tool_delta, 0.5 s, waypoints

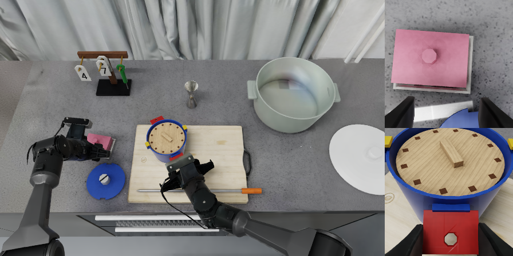R -48 779 311, -37 53 76, 89 -2 45, 44. L -323 790 358, 7 91 40, 99 -1 -16, 50. Camera 870, -1 87 48, 100 1 0

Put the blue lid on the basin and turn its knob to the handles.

R500502500501500499493 L404547458508526488499
